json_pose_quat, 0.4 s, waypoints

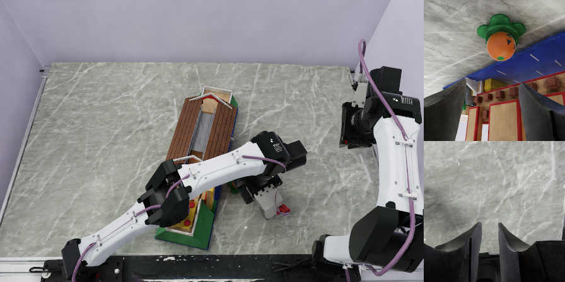R 271 -366 218, 42 -6 -91, -15 -99 0, 19. L 256 -116 75, 20 10 -97, -51 86 -1, 61. Camera -189 9 974, 52 -4 -85, -2 -100 3
{"right": {"position": [0.271, -0.366, 0.218], "rotation": [0.014, 0.974, -0.072, 0.215], "gripper": 0.019}, "left": {"position": [0.256, -0.116, 0.075], "rotation": [0.110, -0.263, 0.958, 0.024], "gripper": 0.061}}

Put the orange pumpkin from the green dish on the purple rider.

{"right": {"gripper": 0.020}, "left": {"position": [0.249, -0.113, 0.068], "rotation": [0.090, -0.266, 0.959, 0.036], "gripper": 0.062}}
